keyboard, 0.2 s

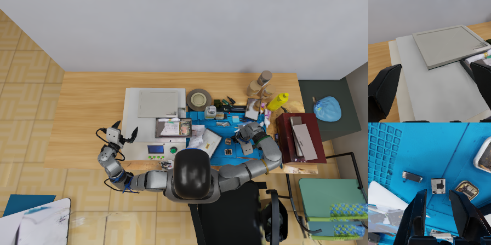R 296 997 221, 1 100 -1, -94 0 -33, 27. L -241 797 242, 34 28 90, 94 -3 -35, 82. Camera 1025, 1 95 31, 100 -1 0

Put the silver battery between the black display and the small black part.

R> a3 r26 s2 z40
